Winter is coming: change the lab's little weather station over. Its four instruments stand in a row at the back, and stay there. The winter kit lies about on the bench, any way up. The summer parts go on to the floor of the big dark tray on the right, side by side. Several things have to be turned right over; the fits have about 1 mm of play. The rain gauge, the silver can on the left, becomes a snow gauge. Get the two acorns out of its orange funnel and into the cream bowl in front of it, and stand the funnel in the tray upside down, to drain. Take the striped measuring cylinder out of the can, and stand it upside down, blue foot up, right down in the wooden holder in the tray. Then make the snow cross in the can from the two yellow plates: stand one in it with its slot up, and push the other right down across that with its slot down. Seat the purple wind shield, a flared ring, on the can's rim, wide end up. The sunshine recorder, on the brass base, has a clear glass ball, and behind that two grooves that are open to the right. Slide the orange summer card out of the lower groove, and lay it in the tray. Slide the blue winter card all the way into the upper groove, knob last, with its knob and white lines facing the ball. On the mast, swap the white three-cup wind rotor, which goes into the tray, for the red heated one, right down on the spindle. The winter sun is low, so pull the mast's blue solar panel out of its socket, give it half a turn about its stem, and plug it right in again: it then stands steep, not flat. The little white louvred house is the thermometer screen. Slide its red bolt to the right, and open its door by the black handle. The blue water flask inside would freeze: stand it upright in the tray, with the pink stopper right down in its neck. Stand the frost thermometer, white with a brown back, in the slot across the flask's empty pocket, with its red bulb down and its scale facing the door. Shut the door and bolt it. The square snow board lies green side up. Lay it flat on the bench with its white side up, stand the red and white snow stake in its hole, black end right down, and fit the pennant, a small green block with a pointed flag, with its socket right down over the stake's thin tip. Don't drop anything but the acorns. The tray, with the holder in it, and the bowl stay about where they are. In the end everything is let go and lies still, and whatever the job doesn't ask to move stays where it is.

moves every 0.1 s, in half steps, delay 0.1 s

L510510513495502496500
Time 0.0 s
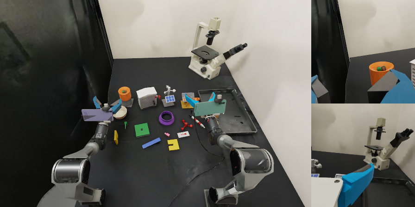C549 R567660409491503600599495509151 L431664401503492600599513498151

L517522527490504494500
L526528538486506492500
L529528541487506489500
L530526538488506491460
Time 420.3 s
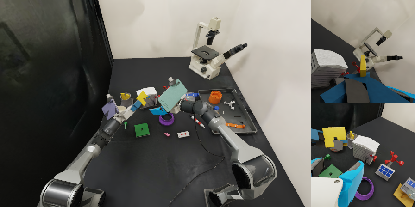C549 R501662383439558555566498575092 L478650389547500588561428467009

R497470483501486502500 L532506491501516493492
R496472484502486503500 L530504492501516493492
R495478487502488503500 L527502492499514494492
R489488492501490502500 L525502491499512494492
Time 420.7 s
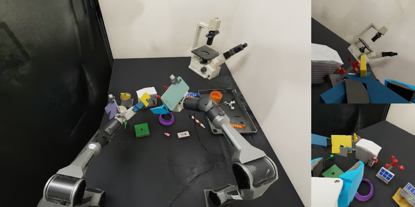C549 R501658381436557551561497579092 L481651389552499586558426464009

R485494497499492503500 L523502492499512494492
R484500500499492503500 L520498491502510495492
R487504498497494502500 L517496493500508496492
R491504496 L512496493501506497492
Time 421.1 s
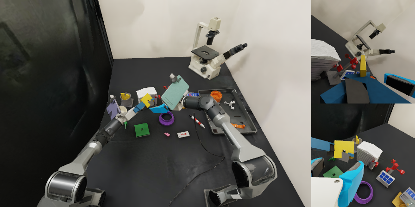C549 R500656381433555549557496582092 L484652388555499583554425463009

R495502496 L510496494
R497504495 L510496494
R497504495 L510496494
R497504495 L510494494
R497506495 L510496494
R497504495 L510496494
R497506495 L510494494
R497506495 L510494494
R497504495 L510494494
R497506495 L510496494
R497506495 L510494494
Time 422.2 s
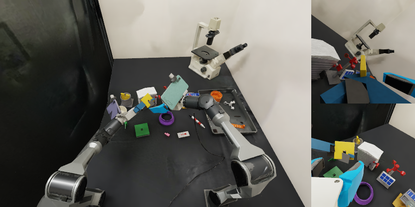C549 R499656381433555549557496582092 L484652388556499583554424463009

R497504495 L509496495
R497506495 L507496496
R497504495 L507496496
R497506495 L507496496
R497504495 L507496496
R497504495 L507496496
R497506495 L507496496
R497504495 L505496497
R497506495 L503498498
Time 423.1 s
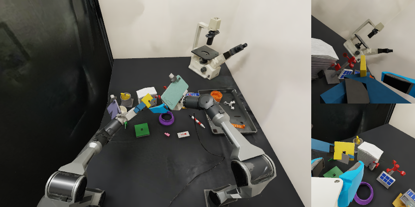C549 R499656381433555549557496582092 L485652388557498582553424462009

R497504495
R497504495
R497504495
R494504494495498498500
R491504496493498495500
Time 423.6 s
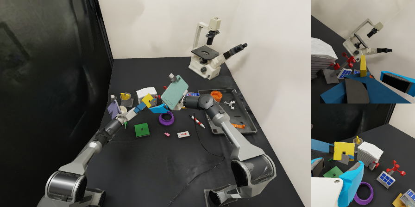C549 R499656381433555549557497582092 L485652388557498582553424461009

R487504498488500491500
R487504501485502485500
R487506498481502483500
R489510497481502483500
